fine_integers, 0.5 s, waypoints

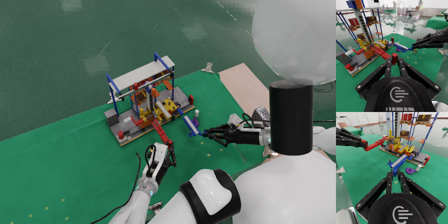R 386 -70 108, 64 64 -42, 70 -71 -1, 15. L 383 106 153, 65 -66 -37, -71 -71 0, 16. Camera -133 351 1196, 52 -24 -82, -42 -91 0
38639,-7026,10803,-21746,-8771,-13787,1517,38286,10594,15292,21214,-8812,14331,1599

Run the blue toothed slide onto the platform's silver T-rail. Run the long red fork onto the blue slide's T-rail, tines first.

39985,-3092,10722,-21396,-9318,-13519,0,38284,10591,15295,21215,-8808,14335,0
